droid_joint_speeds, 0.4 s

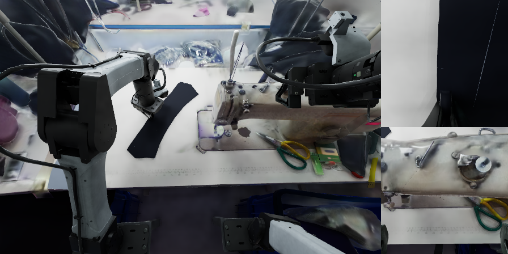R joints -12 76 97 -85 -6 -10, 269 -250 306, 45 1 -89, 0 -100 -1, 98. L joints -11 132 103 -67 -2 18, 411 138 16, -8 4 -100, -48 -88 0, 9. Camera 64 -1 561, 47 -3 -88, -3 -100 2

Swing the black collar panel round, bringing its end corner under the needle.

[0.00, 0.00, 0.00, 0.00, 0.00, 0.00, 0.00, 0.05, 0.05, 0.14, -0.07, 0.09, -0.62, 0.97]
